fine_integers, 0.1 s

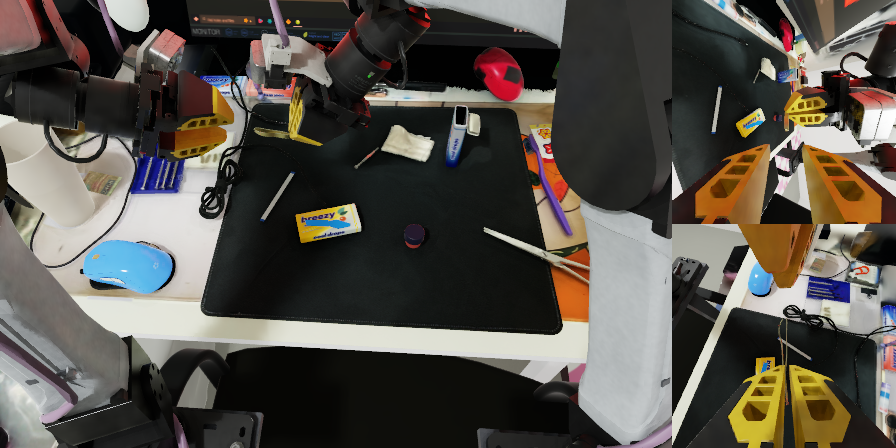R 332 96 149, -12 63 -76, 96 26 6, 4. L 305 180 180, 26 -86 -43, -10 -47 88, 32. Camera -81 3 544, 57 8 -81, 8 -100 -4
33230,9583,14917,-15323,-20373,-6238,412,30516,17954,18020,20330,593,3262,3228

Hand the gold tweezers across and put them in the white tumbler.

33230,9583,14918,-15323,-20373,-6238,0,31192,16304,17097,20365,716,3219,3214
